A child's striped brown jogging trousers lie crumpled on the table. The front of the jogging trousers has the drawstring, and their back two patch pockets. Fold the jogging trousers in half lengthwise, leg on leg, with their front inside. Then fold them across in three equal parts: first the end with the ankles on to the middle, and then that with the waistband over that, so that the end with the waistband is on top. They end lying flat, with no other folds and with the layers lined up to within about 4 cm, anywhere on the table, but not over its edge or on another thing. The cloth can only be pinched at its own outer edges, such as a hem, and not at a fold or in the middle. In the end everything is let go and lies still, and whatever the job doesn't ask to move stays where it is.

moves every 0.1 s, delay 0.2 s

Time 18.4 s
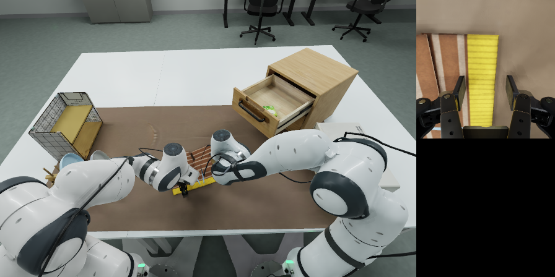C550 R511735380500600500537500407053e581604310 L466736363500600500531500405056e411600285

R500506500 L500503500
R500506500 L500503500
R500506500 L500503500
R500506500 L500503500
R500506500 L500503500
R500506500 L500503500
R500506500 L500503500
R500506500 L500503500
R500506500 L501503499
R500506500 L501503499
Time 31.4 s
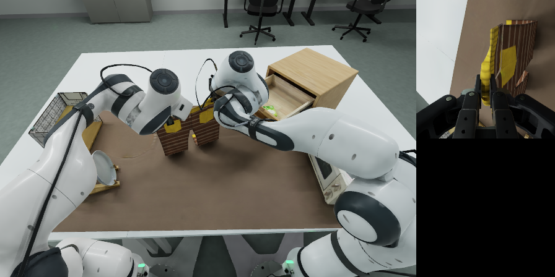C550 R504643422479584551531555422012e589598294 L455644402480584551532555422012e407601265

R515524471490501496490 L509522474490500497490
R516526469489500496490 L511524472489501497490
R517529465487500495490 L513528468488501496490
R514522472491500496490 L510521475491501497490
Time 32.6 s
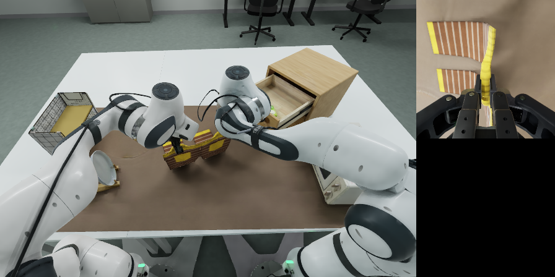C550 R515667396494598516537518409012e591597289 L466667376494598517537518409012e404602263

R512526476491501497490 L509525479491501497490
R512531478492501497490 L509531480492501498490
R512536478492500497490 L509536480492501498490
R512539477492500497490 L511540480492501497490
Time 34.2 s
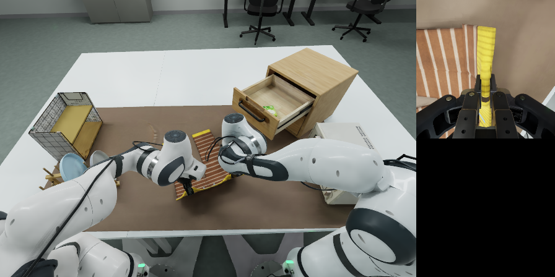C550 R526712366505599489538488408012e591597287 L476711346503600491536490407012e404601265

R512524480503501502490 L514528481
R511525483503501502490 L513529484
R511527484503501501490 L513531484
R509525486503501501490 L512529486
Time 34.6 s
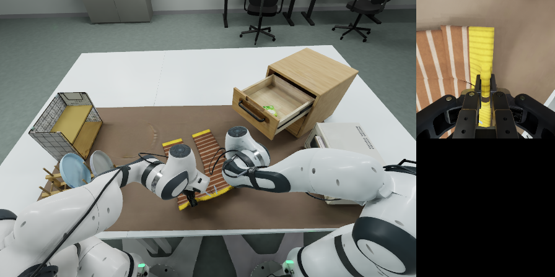C550 R529720359505599489537488408012e592597284 L478720339503600491536491407012e405601266

R507522490 L511526489
R506518494502501501490 L510522492
R505515496 L509518493
R504513498 L509516494
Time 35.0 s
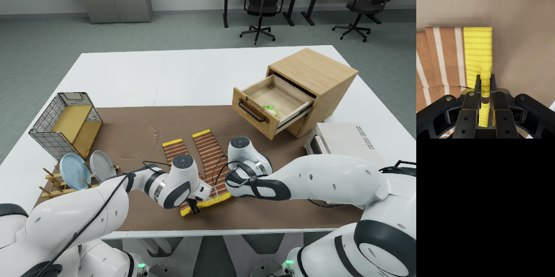C550 R531727354505599490538489408012e592597283 L480727336503600492536491407012e406601268

R503512499 L508514494
R502512500 L508513494
R502512500 L508513494
R502513500 L508512494
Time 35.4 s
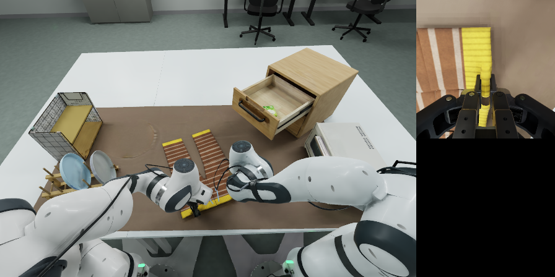C550 R532730353504599490538489408012e591597284 L481731335503600492536491407012e408601270

R501510500 L507510495
R501508501 L507507496
R500505502 L507505497
R500504503 L507504497
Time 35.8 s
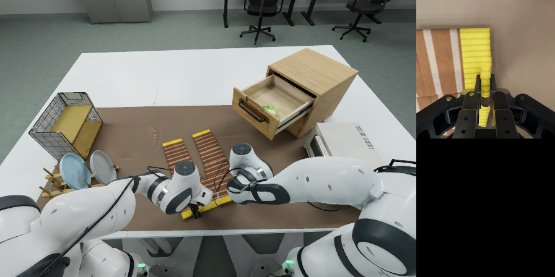C550 R532732352505599490538489408012e591597284 L481733334503600492536491407012e409600271

R500503503 L507504497
R500503503 L507504497
R500503502 L506503498
R500502502 L504502499
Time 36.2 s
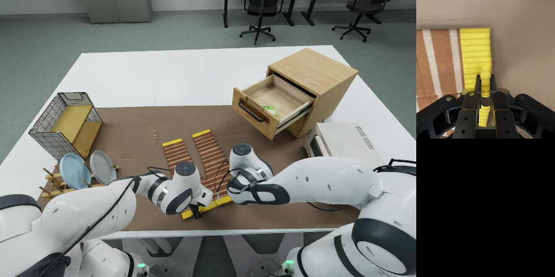C550 R532733352504599491538490408012e591597285 L482734333503600492537491407012e409600271

L503500501
L502499502
L502499502
L502499502
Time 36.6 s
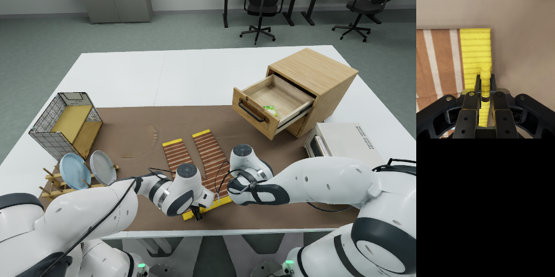C550 R532733353504600491538490408012e591597285 L482734333503600492537492408012e410600272

L502499501
L501499501
hold
hold
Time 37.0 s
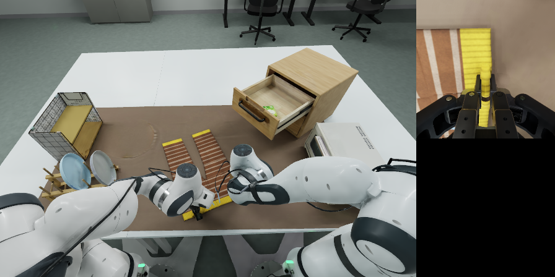C550 R532733353504600491537490408012e591597285 L483734333503600492537492408012e410600272

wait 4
R500500500500500500515 L499500501499500500515
R500500500500500500515 L499500501499500500515
R500500500500500500515 L499500501499500500515
R500500500500500500505 L499500501499500500506
hold
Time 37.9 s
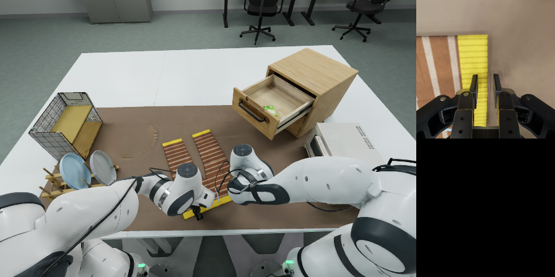C550 R532733353504600491537490408027e591597285 L483734333503600492537492408027e410600272

hold
hold
hold
hold
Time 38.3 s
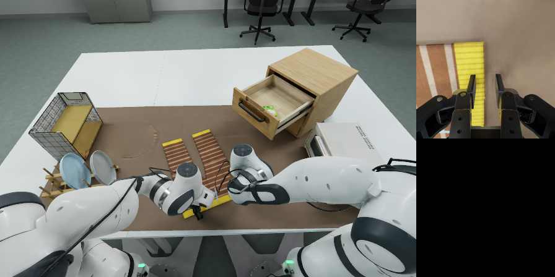C550 R532733353504600491537490408027e591597285 L483734333503600492538491408027e410600273

hold
hold
R500497500500500500506 L500497500500501500507
R500495500500500500506 L500494500500501499507
R500490500500500500507 L500490500500501499507
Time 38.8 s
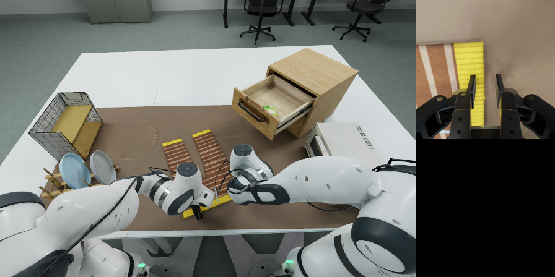C550 R532733353504600491537490408027e591597285 L483734333503600491537491408027e410600273

R500486501 L500486500
R500476501500499500500 L501477503501499499500
R501468500500498500500 L501469506502498499500
R502465501500493500506 L502466518503493499506
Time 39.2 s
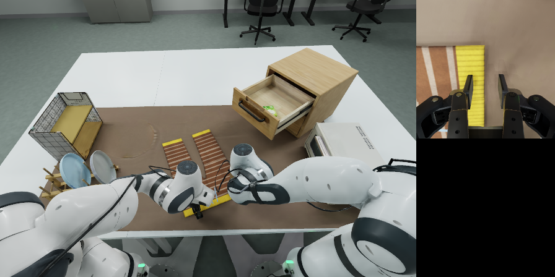C550 R532732354503600492537491407034e591597284 L483732334503599490537490408034e409600272

R503465501500489500506 L503467529505489499506
R504474502500484500507 L504476539505485500506
R505483502501481500500 L505486544506482501500
R505490502501480499500 L506493544505482501500
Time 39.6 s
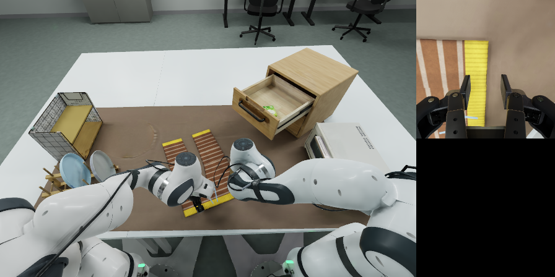C550 R532724355503600493542493410040e593597280 L484723341506600493544491411040e408600271

R506494503501480499500 L509499545505482501500
R506495504501479499500 L513502548505481500500
R506495505501479499500 L515504549505481500500
R505496506501478499500 L516504550505481500500
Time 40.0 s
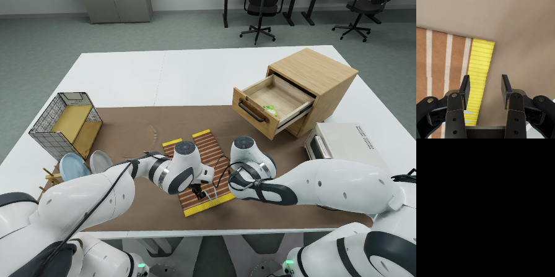C550 R532722356503600495557494418041e594597278 L484721354506600498559495419040e411600276

R505496507502478500500 L517504550506481500500
R504496507502478500500 L518503550506481499500
R503497508502478500500 L519502549506481499500
R503497508503478500500 L519502550506481499500
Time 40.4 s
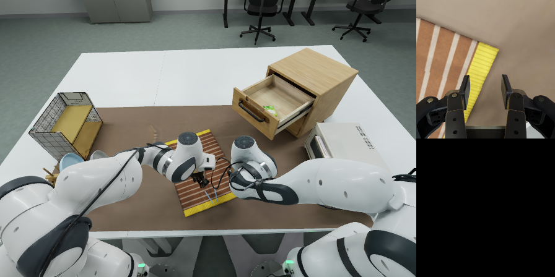C550 R533722358504600497571495430041e595597279 L486721369505600503573498432040e414601286

R503498508503479500500 L519502549506481499500
R503499508503479500500 L520502550506481498505
R504500507502478500500 L520502551506481498505
R505500507502478500500 L519502551506482498505
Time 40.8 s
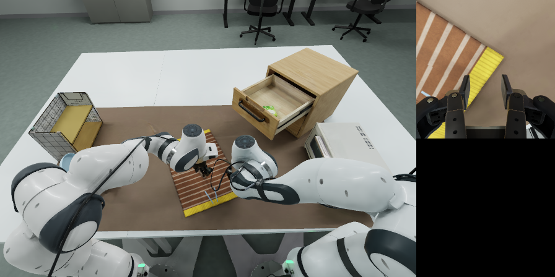C550 R533722360504600499583496444041e595597279 L488721383503600508584501446040e417603297

R505501507502478500506 L519502551506481498500
R505502507503478500506 L519502551506481498500
R505502506503478500505 L519502550506481498500
R505503506503478500500 L520501550506481498500
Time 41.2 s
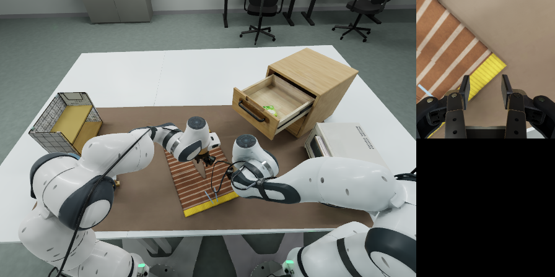C550 R534721363503600502592498461047e595597279 L490722398502599513593503463045e419606307

R505502506502478500500 L521501549506481498500
R505502506502479500500 L521501548505482499500
R504502506502478500500 L521501548505482500500
R504502506503478500500 L521500549505481500500
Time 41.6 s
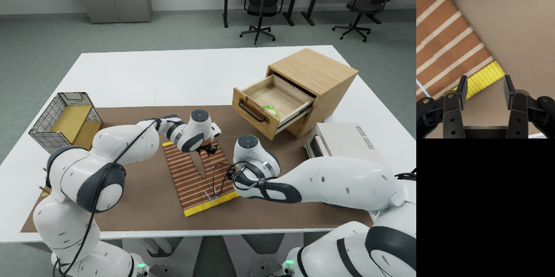C550 R535721364502600504598499478047e596597280 L492722412501598518598502481045e422611317

R504503506503478500500 L521500548506481500500
R504503506503478500500 L522500549506481499505
R505503506503478500500 L522500549506481499505
R505502506503478500500 L521500549506481500505
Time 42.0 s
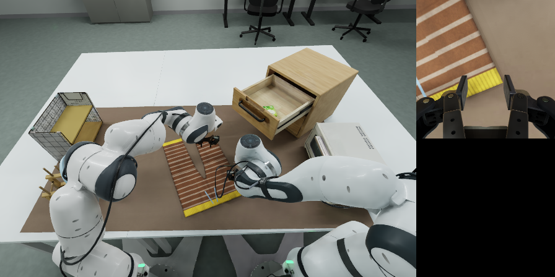C550 R535722366500600506600500497047e596597280 L494722426497598521600503500046e426617325

R505503506503478500505 L521501550506481500500
R504504506502478500505 L522501551506481500500
R504504505502479500500 L522502549506483500500
R503510505502481499500 L522508545506484500500
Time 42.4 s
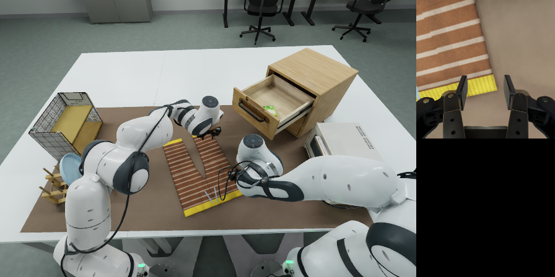C550 R536722368498600508599501516052e597597281 L496723440493597524598502518050e431626333

R502515504502484500500 L521513539506486500500
R502518503502486500500 L520514532506488500500
R502520502502489499500 L518516523505492500500
R502520501501492499500 L515514515504495500500
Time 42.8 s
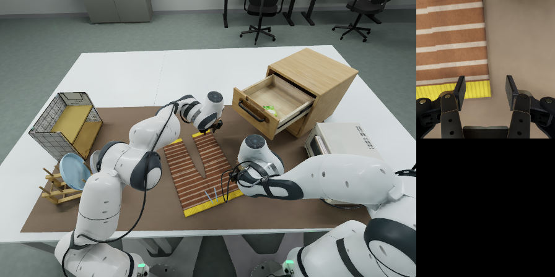C550 R536725370496600509596501529052e596597283 L498726451490596525595502532050e437635339

R502518501501493499500 L513512509504497500500
R501515501501494499500 L512508506504497500500
R502513501501495500500 L511506504504498500500
R502512501501495500500 L512505504504498500500
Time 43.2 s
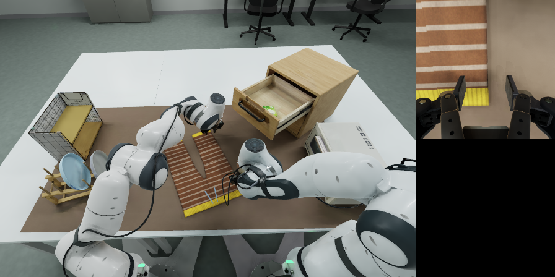C550 R536730370496600509595501533052e594597286 L499732455489596525594502535050e439642342

R502511500501495500500 L512505504504498500500
R502511500501495499500 L512506504504498499500
R501509500501496499500 L512504504504499499500
R501506500501496499500 L512501503504499499500
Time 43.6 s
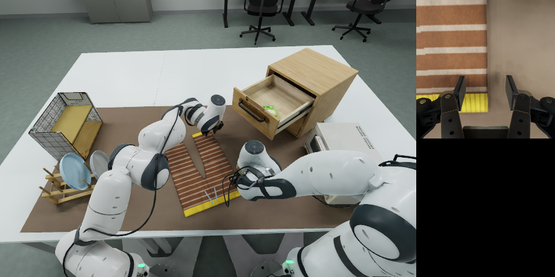C550 R537733370496600509594501533052e593597289 L499734455488596525593502536050e440643343

R501503500501496500500 L512499503505499499500
R501501500502496500500 L512497503505499499500
R501501500502496500500 L512497503505499499500
R501501499501496500500 L512498503504499499500
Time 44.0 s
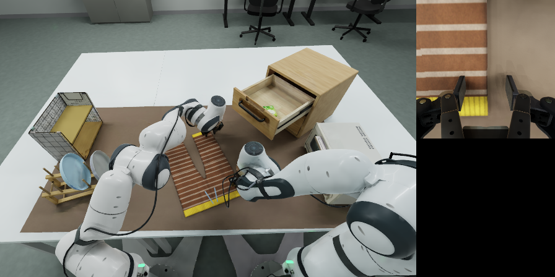C550 R536734370496600509594501534052e592597290 L499735455488596525593502537050e440644343

R502501499501497499500 L510498501503500499500
L507499501
L503500501
hold
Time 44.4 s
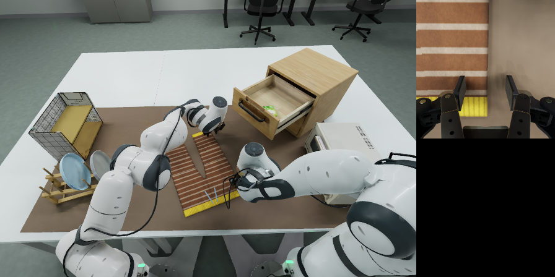C550 R537735370496599510593500537052e592597290 L502735456489595528593500537050e441644343

hold
hold
hold
hold
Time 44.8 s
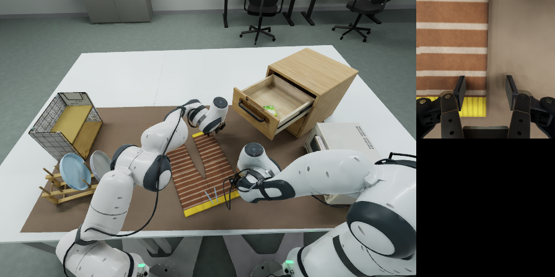C550 R537735370497599510593500537052e592597290 L502735456489595529593500537050e441644343

R500499500500500500460 L500500500500500500460
R500499500500500500460 L500500500500500500460
R500499500500500500460 L500500500500500500460
R502501500499501500468 L500500499500500500467
R502502498499500500484 L499502498499500500483
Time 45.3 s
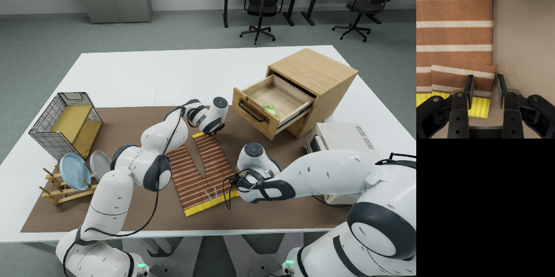C550 R536734371496599511593500537016e592597289 L502734456489595529593500537017e441644343

R501501499499500500488 L499501498499500500488
R501501499499500500488 L499501498499500500488
R501501499499500500488 L499501498499500500488
L499501498
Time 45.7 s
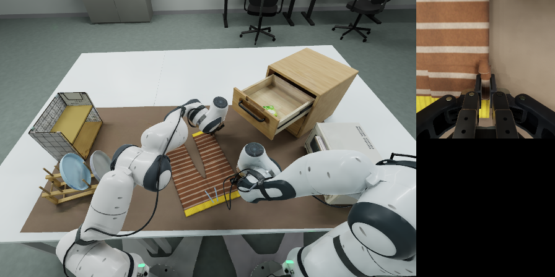C550 R537734371496599510593500537012e593597289 L502734456489595529593500537012e441645343

L499501498
L499501498
hold
hold
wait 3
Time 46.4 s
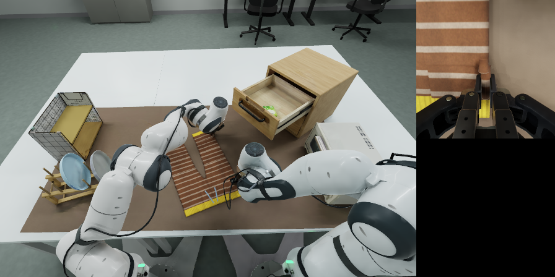C550 R537734370496599510593500537012e593597289 L502734456489595529593500537012e441645343

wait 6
R499495499 L499495498500500499490
R498489499500500498490 L498489498501500498490
R495473498501500497490 L496475497502500495490
R491458499503500496490 L493461496503500492490
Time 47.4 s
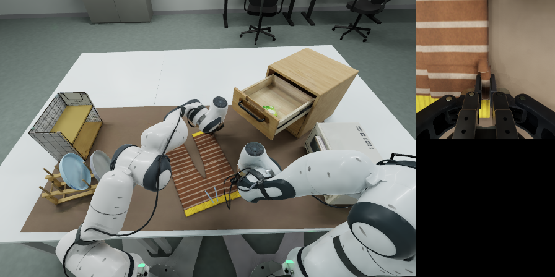C550 R537734370497600509593500537012e593597288 L502734456489595528593499537012e440643343

R485439500505500495490 L488444495506500488490
R480427500507501494490 L482432492507501486490
R473422498508502494490 L473429486508501485490
R468423495508503494490 L465431481508501484490
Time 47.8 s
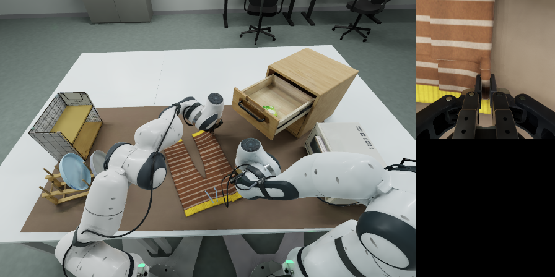C550 R535723368502600507592495539012e595597283 L500724457497595531592490538012e435636340

R460430492508503493490 L456438475508501484490
R454437490508503493490 L450445472508501484490
R452450490508503493490 L448457471508501486490
R452460491507503494490 L448467471508501487490
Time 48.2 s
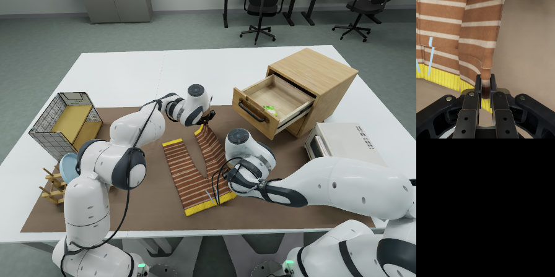C550 R526704363509599511591487539012e598597276 L490706453513593536589473537012e424621330

R455469494506503495490 L453474473508501489490
R454477496506503495490 L455481475508500489490
R452483497506503495490 L455486477509500490490
R451486496506503496490 L455488480509500490490
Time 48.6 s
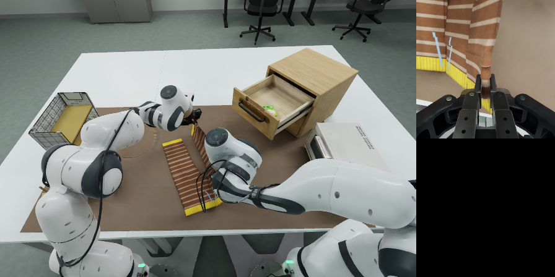C550 R515694358516598515590480539012e595597276 L476700446525589539585461536012e414611319

R450491495505503496490 L453493481509499491490
R450494495505503496490 L452497483509499492490
R451497495505503497490 L454499484509499493490
R451502495506503497490 L455502485509498493490
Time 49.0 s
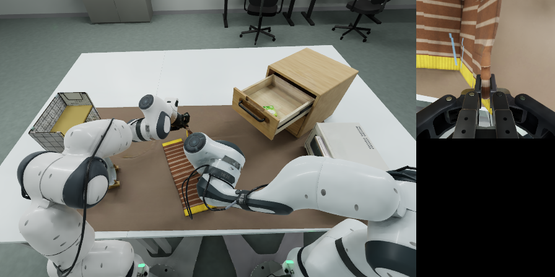C550 R504693353521596517588474539012e589598282 L464702440535584542579450534012e410606311

R451506495506503497490 L455504487509498493490
R451508495506503497490 L456506488509498494490
R451513495505503498490 L456508489509498495490
R450518494505503498490 L458510490508499496490
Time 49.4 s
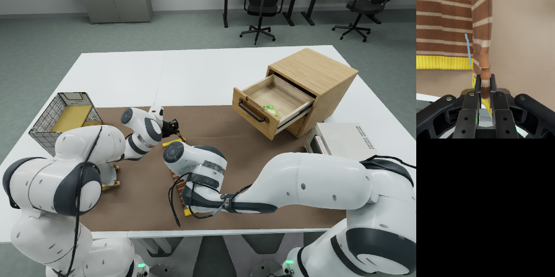C550 R493695350526595519587468538012e581599289 L452707434544578545573440532012e408604306

R453520495505503499490 L461510491507499496490
R454525495505503500490 L465512492506500497490
R455528495505503501490 L467513493505500498490
R458529495505503501490 L470513494504500499490
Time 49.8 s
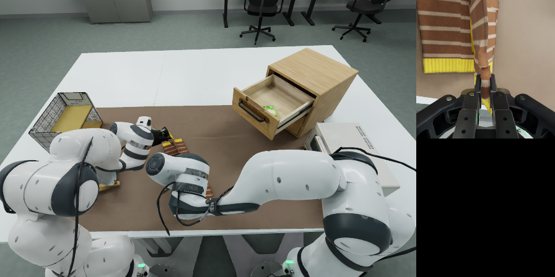C550 R484703346530593520585465538012e572603297 L441715429547573549570435530012e406604305

R459532496504503502490 L473516496503499499490
R460535496504502503490 L475519498503499500490
R465525499504502503490 L481513502
R468520500504502504490 L486510504
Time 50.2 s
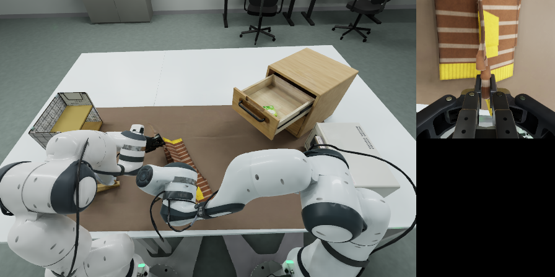C550 R477714343533592520585462538012e564608303 L433722425548572550569434529012e404604306

R470514501505502505490 L489506506
R474508502505502506514 L490502507503500500514
R476504503505502506509 L491501507502500500509
R476501502505502506516 L490502506501499500515
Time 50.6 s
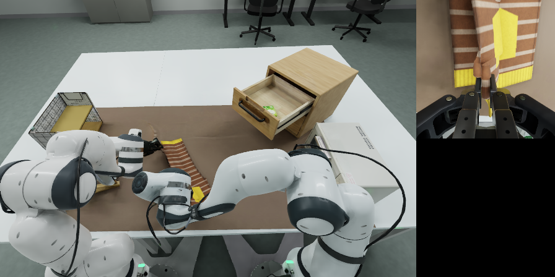C550 R474720342534592519584461538012e560611306 L431726424548571551569433528012e403605308

R476501502505502505506 L490502506501499500507
R475498501505502505512 L489498506502499500511
R475496501505502505506 L488495505502499500506
R476491501505502505506 L488489504503499500507
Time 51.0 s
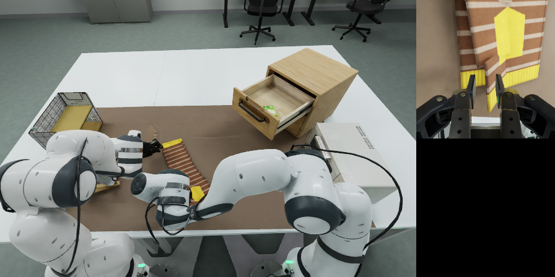C550 R472721342533592519585462537027e559612307 L429728423548572550569434529027e402605308

R478487502505502504500 L489484503
R481479502505502504500 L488475501503500501500
R483472501505502504500 L486467498503501502500
R494469506503502505507 L486464497502505504506
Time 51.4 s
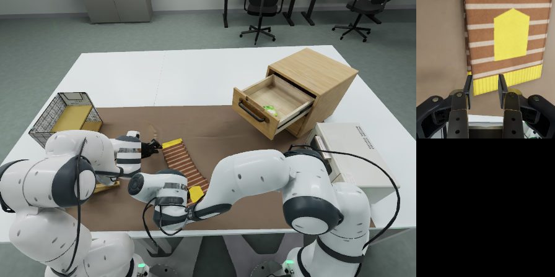C550 R469719341532593520585463537033e558612307 L428728423548571551569433529034e402605307

R505467510502502506507 L487463496502508505506
R519472515500502508508 L490471498501511507506
R531479520499501508500 L493479501501512508500
R534486520499500509500 L495486503501512508500
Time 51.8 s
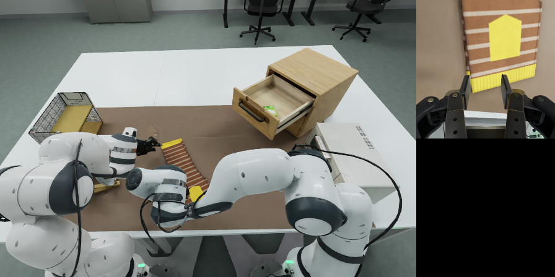C550 R470712344530593519587465536041e561610305 L425720422550573547574436521040e403603303

R536491521499500510500 L497489507501512508500
R537493520499500511500 L498489511501512508500
R539494521500500511500 L498488515502512508500
R540493522500500511500 L498488517502513507500
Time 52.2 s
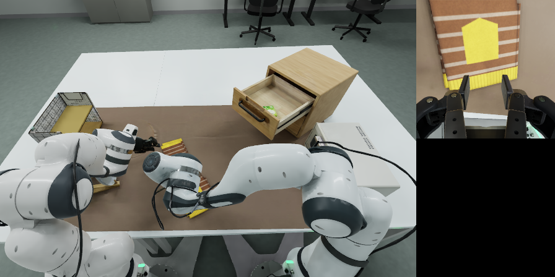C550 R482710351526596513588471537042e570605302 L426720420550577539582443510040e403603301

R540493522500500511500 L498490518502513507500
R539492523500500511500 L497492519501513508500
R539492523501500511506 L497493520501513508500
R538492523501500511506 L498493520501513508500
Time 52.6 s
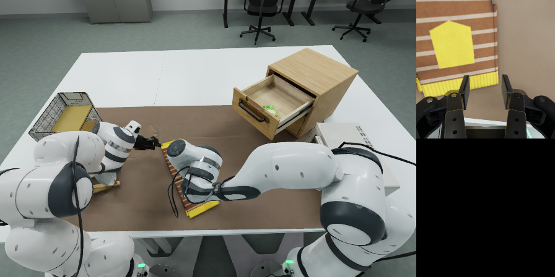C550 R495711358520598507590479537042e578601298 L427719421549581532586450496040e403603302

R538492523501500510505 L498493521502513508500
R537492524501500510500 L498493521502513508505
R537493525501501510500 L499493521502513508505
R536493525501501510500 L500493521502514508505
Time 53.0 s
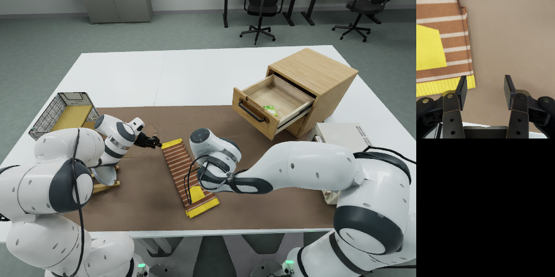C550 R508710365514599503592486538048e584599293 L427719422546585525589457482040e402604305

R535493525501501510500 L501493521502515509500
R531493523502500509500 L501493522502515509500
R525492521503500508500 L500493522502514508500
R519492517503500507500 L500494522502516509500
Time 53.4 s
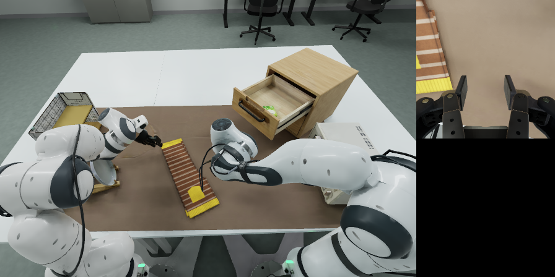C550 R521710372507600498593494537048e589598290 L428719423542589518588465468045e401605308

R514493515503501507500 L500494522502518510500
R507493511504501506500 L500494522503514508500
R501493509505501504500 L500494523503515509500
R497493507506501503500 L500495522503518510500
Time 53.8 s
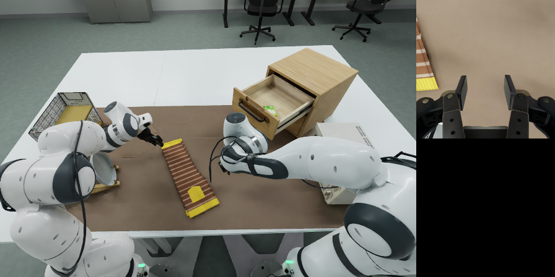C550 R527710375503600495593499537048e591597290 L430719425537592511584472454045e401606311

R495493506506501503500 L500495523503521512505
R495493506506501503500 L501494524503522512505
R495493506506501503500 L501495525503522512505
R496494504504501502500 L501495526503523513500
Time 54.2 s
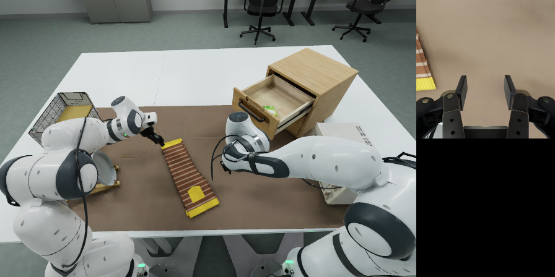C550 R528710376502600496593499537048e591597289 L431720426528596505576481438050e401608315

R498496501503501502500 L500495525503521512500
R498498500 L500495525503519511500
L499495523503515508500
L498495521503511506500
